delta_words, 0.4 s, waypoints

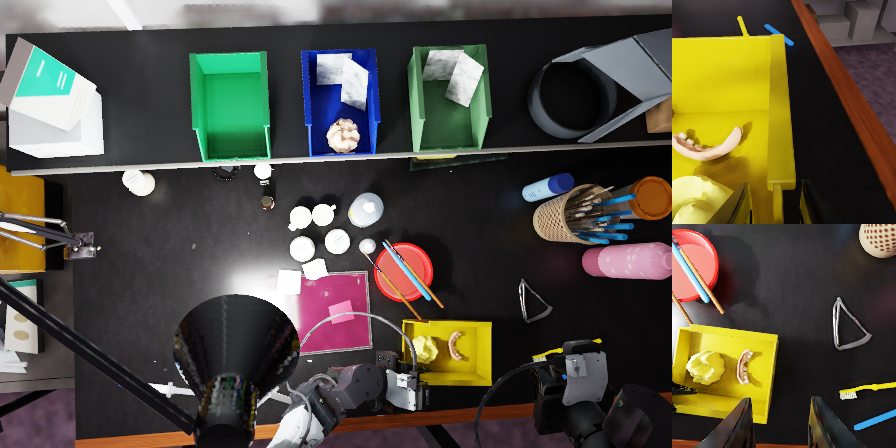R 363 756 -156, -6 87 48, 99 1 12, 29. L 227 964 -211, 94 33 -2, -2 -1 -100, 25. Camera 1018, 6 99 8, 100 -6 0

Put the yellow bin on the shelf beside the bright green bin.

R tipaway 0 open 1 L down 1 tipaway 0 close 25
